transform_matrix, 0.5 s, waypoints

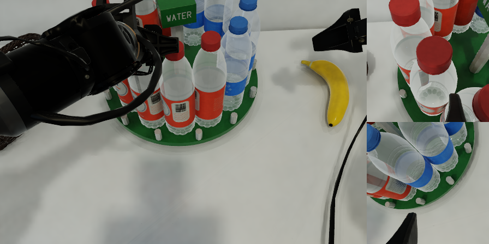R 349 -225 251, 43 52 -73, 43 -83 -34, 100. L 351 97 252, 73 -1 -68, -1 -100 -1, 46. Camera -8 10 587, 54 3 -84, -1 -100 -4
right matrix: 0.791 0.434 0.432 0.349 0.172 -0.835 0.523 -0.225 0.588 -0.339 -0.735 0.251; gripper: 0.100
left matrix: 0.678 -0.015 0.735 0.351 -0.015 -1.000 -0.006 0.097 0.735 -0.006 -0.678 0.252; gripper: 0.046

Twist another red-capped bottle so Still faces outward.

right matrix: 0.791 0.435 0.431 0.349 0.173 -0.834 0.524 -0.224 0.588 -0.340 -0.734 0.251
left matrix: 0.691 -0.466 0.552 0.352 -0.375 -0.885 -0.278 0.098 0.618 -0.015 -0.786 0.256; gripper: 0.047
